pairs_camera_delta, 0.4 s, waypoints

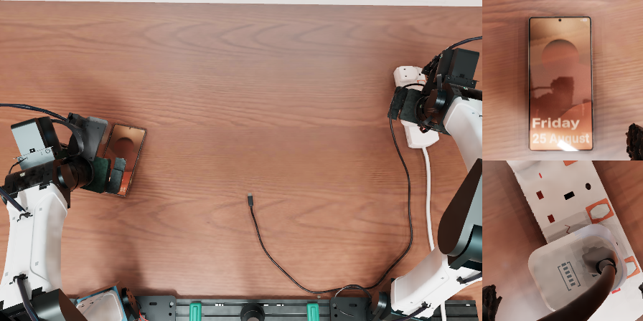R 388 -106 906, 12 -6 99, 95 30 -10, 95. L -287 3 826, 11 -16 98, 97 24 -7, 94. Camera 888, 1 -32 -95

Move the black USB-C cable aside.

R: position x=+0 y=-4 z=+15 rotation rx=+0.1 ry=+0.4 rz=+3.1 grip=+1 | L: position x=+0 y=+0 z=+0 grip=+1
